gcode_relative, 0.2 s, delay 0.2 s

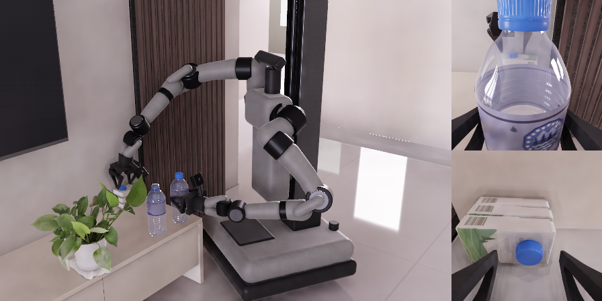R 553 -226 99, 9 -17 -98, 87 49 0, 61. L 389 -26 103, 50 -87 -1, -87 -50 0, 64. Base. Camera 886 1635 913, -36 -87 -34, -93 38 0

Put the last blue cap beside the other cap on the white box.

T1 G91 G1 X-10.9 Y15.6 Z44.6 A1.0 B-0.1 C-3.0 S62.5
T2 G91 G1 X0.0 Y0.0 Z0.0 A0.0 B0.0 C0.0 S53.5
